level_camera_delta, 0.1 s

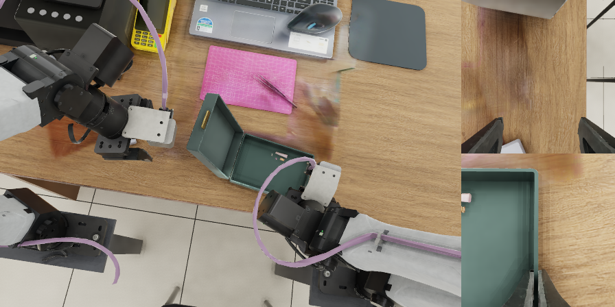R 208 687 125, 18 80 57, 95 0 -30, 3. L -110 580 195, 45 89 -7, -14 -1 -99, 55. Camera 705, 7 95 29, 100 -7 0

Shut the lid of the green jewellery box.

R474500499498482502497 L509499500498500496501
